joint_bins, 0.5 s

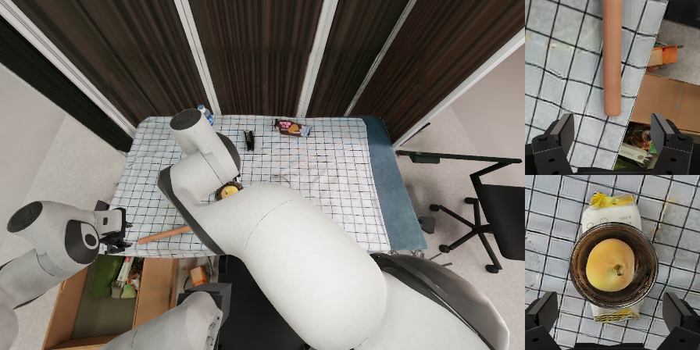R joints 58 16 -16 -106 5 119 161, 444 166 234, -4 -3 -100, -23 97 -2, 81. L joints 26 -18 21 -161 11 143 65, 257 510 153, 0 0 -100, -95 -30 0, 60. Camera 192 0 874, 41 3 -91, 4 -100 -2

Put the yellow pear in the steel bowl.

done
